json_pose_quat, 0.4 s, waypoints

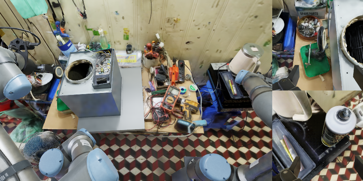R 512 -821 176, 39 -31 -87, -57 -82 3, 87. L 371 441 422, 49 1 -87, 2 -100 0, 87. Camera -108 -33 999, 55 3 -84, 3 -100 -1
{"right": {"position": [0.512, -0.821, 0.176], "rotation": [0.093, 0.923, -0.286, 0.240], "gripper": 0.087}, "left": {"position": [0.371, 0.441, 0.422], "rotation": [0.004, -0.967, -0.011, -0.254], "gripper": 0.087}}

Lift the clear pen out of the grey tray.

{"right": {"position": [0.542, -0.772, 0.080], "rotation": [0.030, 0.979, -0.087, 0.181]}}
